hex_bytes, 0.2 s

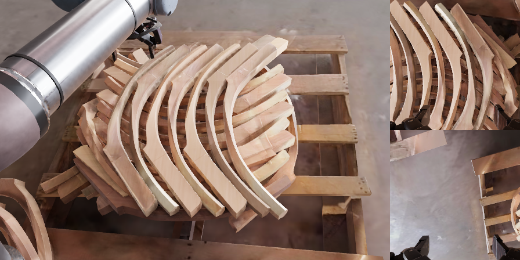R 488 436 190, 19 88 43, -93 2 37, 87. L -193 602 686, 0 100 0, -100 0 -1, 88. Camera 1077, -5 80 60, 100 7 0

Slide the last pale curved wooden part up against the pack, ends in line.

8008008008008008000157FC803806800800800005
